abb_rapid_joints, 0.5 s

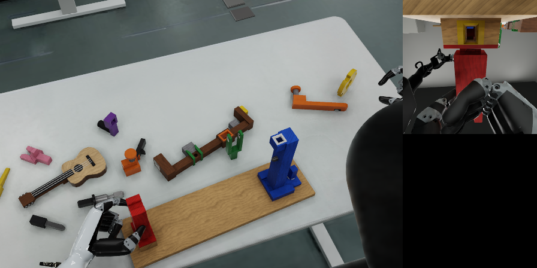R joints 18 -74 36 96 -41 -27 20, 442 -320 206, 43 90 -8, 89 -41 21, 27, tips -46 123 178, -51 174 197, -52 124 145, -72 130 134, -91 136 124. L joints -6 49 -36 -94 51 14 -27, 344 200 111, 16 -98 10, 99 16 0, 37, tips 51 108 186, 55 181 196, 55 125 144, 76 130 135, 96 133 126. Camera -14 172 858, 56 -15 -82, -26 -97 0
T_ROB_R: MoveAbsJ [17.7,-73.7,35.8,95.8,-41.1,-26.6,19.7], vmax, fine, tool0;
T_ROB_R: g_MoveTo 27.4;
T_ROB_R: Set_thumb [-46.1,123.4,178.4];
T_ROB_R: Set_index [-51.4,173.8,196.5];
T_ROB_R: Set_middle [-52.4,124.5,144.9];
T_ROB_R: Set_ring [-71.6,130.1,133.8];
T_ROB_R: Set_little [-90.9,136.1,123.7];
T_ROB_L: MoveAbsJ [-6.0,48.7,-35.8,-93.8,51.2,14.3,-27.4], vmax, fine, tool0;
T_ROB_L: g_MoveTo 36.8;
T_ROB_L: Set_thumb [51.1,107.7,185.6];
T_ROB_L: Set_index [54.7,180.6,196.4];
T_ROB_L: Set_middle [55.0,125.0,144.0];
T_ROB_L: Set_ring [75.9,129.7,135.3];
T_ROB_L: Set_little [96.2,133.3,126.4];

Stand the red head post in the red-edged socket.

T_ROB_R: g_MoveTo 32.3;
T_ROB_R: Set_thumb [-46.0,124.1,178.2];
T_ROB_R: Set_index [-51.4,173.6,196.5];
T_ROB_L: MoveAbsJ [-4.3,46.2,-38.3,-91.4,53.7,12.4,-27.3], vmax, fine, tool0;
T_ROB_L: g_MoveTo 0.0;
T_ROB_L: Set_thumb [51.0,107.1,185.6];
T_ROB_L: Set_index [54.6,181.3,196.4];
